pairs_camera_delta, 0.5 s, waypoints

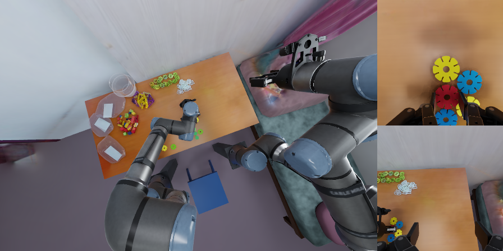R 290 -199 478, -16 -38 91, 95 -32 4, 88. L 13 -52 881, 1 9 100, 94 -35 3, 39. Camera 890, -1 -10 -100

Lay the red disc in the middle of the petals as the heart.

R: position x=+0 y=+0 z=+0 rotation rx=+0.2 ry=+0.0 rz=+0.2 | L: position x=-2 y=+1 z=+3 rotation rx=+0.6 ry=+0.1 rz=+0.1 grip=+15
